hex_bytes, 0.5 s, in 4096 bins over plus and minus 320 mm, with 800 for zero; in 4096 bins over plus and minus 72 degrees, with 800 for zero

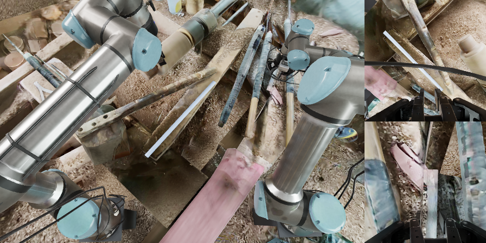R 463 937 688, 0 100 0, -91 0 41, 38. L -81 581 499, 27 96 4, -18 1 98, 23. Camera 968, -2 91 42, 100 2 0

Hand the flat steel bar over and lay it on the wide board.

7FD80281C800800800919800800800800800800BC6
